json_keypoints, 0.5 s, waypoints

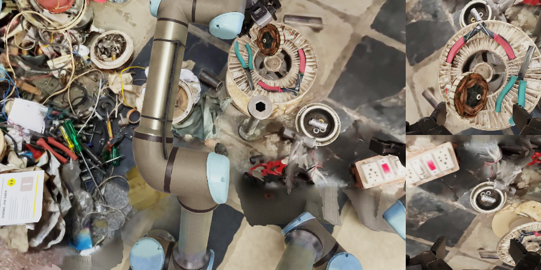R 372 -361 412, 47 1 -88, 0 100 1, 87. L 727 -14 369, 5 -35 -93, -54 77 -32, 87. Camera 155 101 1280, 23 5 -97, 7 -100 -4
{"right": {"points": [315.9, -362.4, 517.9, 371.7, -414.6, 411.1, 372.2, -307.7, 412.5]}, "left": {"points": [720.7, 28.4, 481.1, 697.8, 27.7, 351.7, 756.2, -55.5, 386.3]}}

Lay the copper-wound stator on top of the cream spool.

{"done": true}
